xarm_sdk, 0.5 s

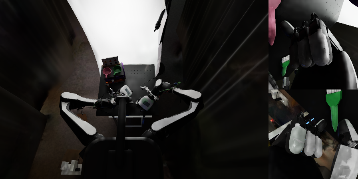R 276 -145 47, -7 -10 -99, 68 -73 3, 27, tips 36 98 70, 38 45 75, 23 74 6, 39 72 -7, 54 70 -19. L 371 24 20, -11 -7 -99, 72 -70 -3, 34, tips 34 -104 75, 36 -44 77, 19 -74 13, 34 -73 -1, 48 -73 -14. Camera -162 -47 1163, 46 -2 -89, -7 -100 -1
right.set_servo_cartesian([276.5, -145.2, 46.7, 178.3, 7.0, 42.6])
right.set_gripper_position(244)
right.move_thumb(36.5, 97.6, 69.8)
right.move_index(37.6, 45.2, 74.8)
right.move_middle(23.1, 74.3, 5.8)
right.move_ring(38.8, 72.4, -6.8)
right.move_little(54.2, 70.5, -19.3)
left.set_servo_cartesian([371.5, 23.9, 20.1, -178.3, 7.1, 46.1])
left.set_gripper_position(303)
left.move_thumb(34.3, -104.2, 75.4)
left.move_index(35.6, -43.8, 77.3)
left.move_middle(19.3, -73.7, 13.5)
left.move_ring(34.1, -73.3, -0.6)
left.move_little(48.5, -72.9, -14.3)

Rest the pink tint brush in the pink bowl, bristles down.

right.set_servo_cartesian([276.4, -145.2, 46.7, 178.3, 7.0, 42.5])
right.set_gripper_position(304)
right.move_thumb(36.5, 97.5, 69.8)
right.move_index(37.6, 45.5, 74.7)
left.set_servo_cartesian([372.4, 21.0, 5.6, -178.5, 7.0, 46.1])
left.set_gripper_position(202)
left.move_thumb(34.7, -101.6, 74.8)
left.move_index(35.6, -46.6, 76.4)
left.move_little(48.4, -72.9, -14.4)
